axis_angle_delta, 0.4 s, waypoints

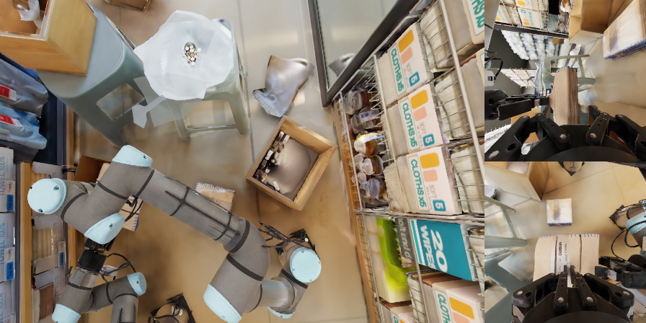R 519 163 410, 0 -1 -100, -71 70 -1, 9. L 469 215 353, 70 -69 -21, -16 14 -98, 88. Camera 316 -200 1341, 12 -6 -99, -46 -89 0

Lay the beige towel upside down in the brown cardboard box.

right position: 0.0 0.0 0.0; gripper: 0.0
left position: 1.0 -1.0 1.2; rotation: -0.50 -0.86 -0.03 0.4; gripper: 7.1
